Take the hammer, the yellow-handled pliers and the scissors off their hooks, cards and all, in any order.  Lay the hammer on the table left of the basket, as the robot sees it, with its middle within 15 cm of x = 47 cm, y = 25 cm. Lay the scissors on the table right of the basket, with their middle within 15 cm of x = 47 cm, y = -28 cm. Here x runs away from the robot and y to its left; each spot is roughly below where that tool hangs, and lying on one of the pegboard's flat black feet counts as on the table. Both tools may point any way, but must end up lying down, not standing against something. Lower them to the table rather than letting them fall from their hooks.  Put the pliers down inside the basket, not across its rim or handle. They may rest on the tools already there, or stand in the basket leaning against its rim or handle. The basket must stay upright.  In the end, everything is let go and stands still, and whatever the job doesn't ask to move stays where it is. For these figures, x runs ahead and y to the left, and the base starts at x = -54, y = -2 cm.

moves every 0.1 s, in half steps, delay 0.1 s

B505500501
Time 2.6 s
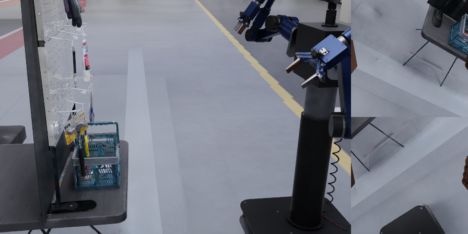C520 R585593827443582495542534584075 L590592569421561493462462585076 E500539

B510499501
B515499500
B518499500
B519499500
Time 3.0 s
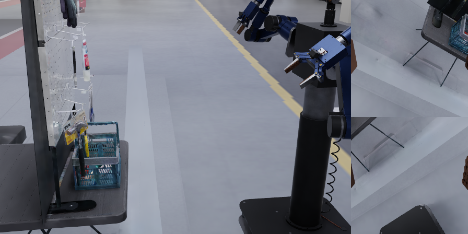C520 R583593827443582496542534584075 L589592569421561493462462585076 E500539

B519498500
B519498500
B519498500
B520498500
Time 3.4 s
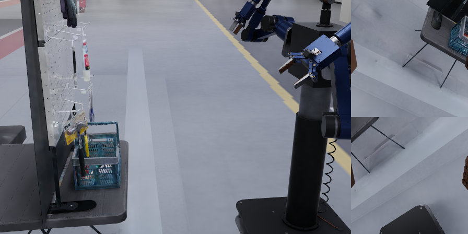C520 R578593826443582496542534584075 L584592569421561493462462585076 E500539

B520498500
B520498500
B520498500
B519498500
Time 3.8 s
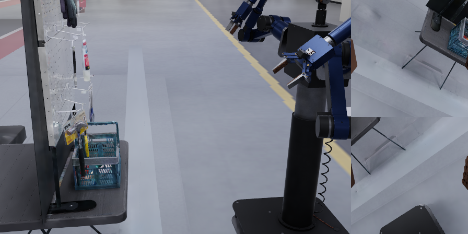C520 R573593826443582496542534584075 L579592569421561493462462585076 E500539

B519498500
B519498500
B519498500
B520498500
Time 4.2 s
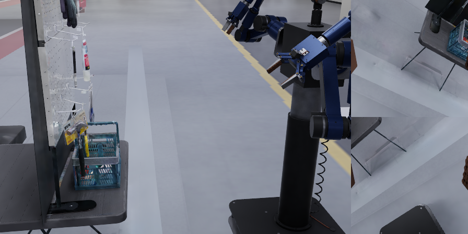C520 R568593826443582496542534584075 L574592568421561493462462585076 E500539

B520498500
B520498500
B519498500
B519498500
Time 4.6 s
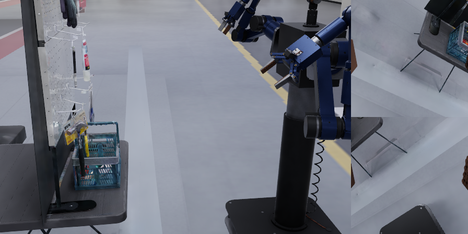C520 R563593826443582496542534584075 L569592568421561493462462585076 E500539

B519498500
B519498500
B520498500
B520498500
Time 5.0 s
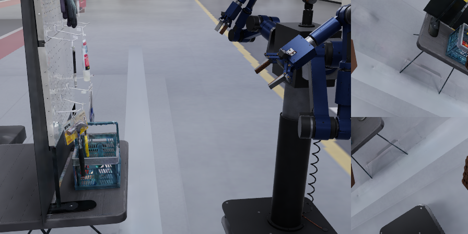C520 R558593826443582496542534584075 L564592568421561493462462585076 E500539

B520498500
B520498501
B519498501
B519498500
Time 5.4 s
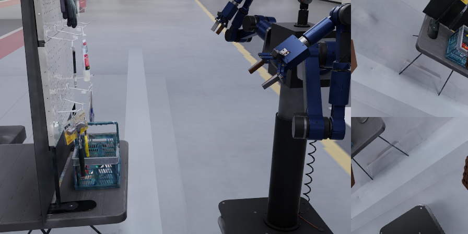C520 R553593825443582496542534584075 L558592568421561493462462585076 E500539

B519499500
B519499500
B520498500
B520498500
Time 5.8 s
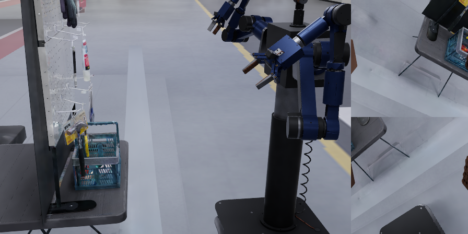C520 R548593825443582496542534584075 L554592568421561493462462585076 E500539

B520498500
B519498500
B519498500
B519498500
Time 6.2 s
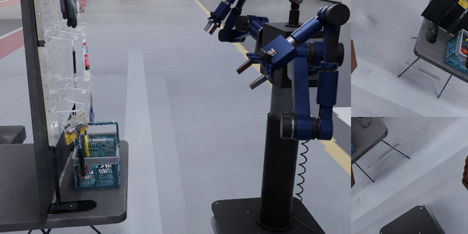C520 R543593825443582496542534584075 L549592568421561493462462585076 E500539

B519498500
B520498500
B520498500
B520498500
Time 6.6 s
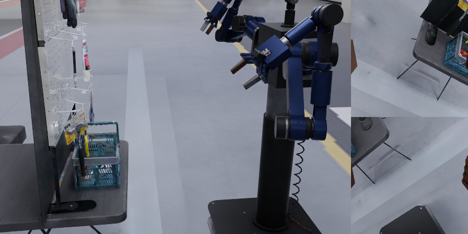C520 R538593825443582496542534584075 L544592567421561493462462585076 E500539

B520498500
B519498500
B519498500
B519498500
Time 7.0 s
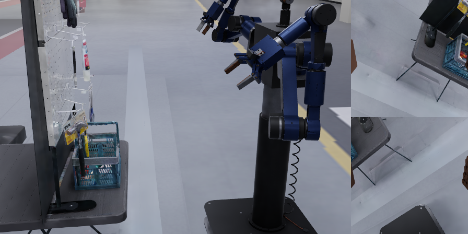C520 R533593825443582496542534584075 L539592567421561493462462585076 E500539

B519498500
B519498500
B520498500
B520498500
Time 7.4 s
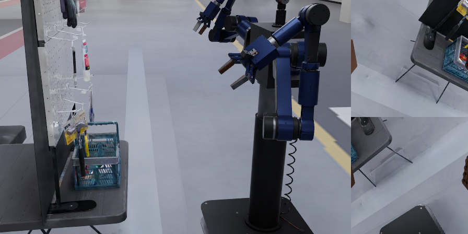C520 R528593825443582496542534584075 L534592567421561493462462585076 E500539

B520498500
B520498500
B519499500
B519499500
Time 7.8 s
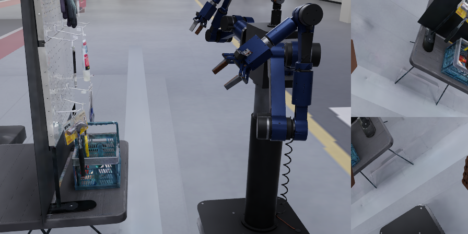C520 R523593824443582496542534584075 L528592567421561493462462585076 E500539

B519498500
B519498500
B520498500
B520498500
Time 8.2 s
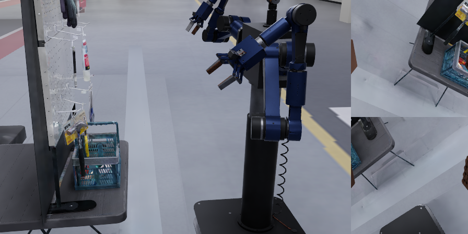C520 R518593824443582496542534584075 L524592567421561493462462585076 E500539

B520498500
B519498500
B519498500
B519498500
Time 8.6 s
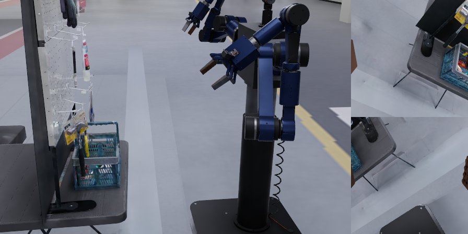C520 R513593824443582496542534584075 L519592566421561493462462585076 E500539

B519498500
B520498500
B520498500
B520498500
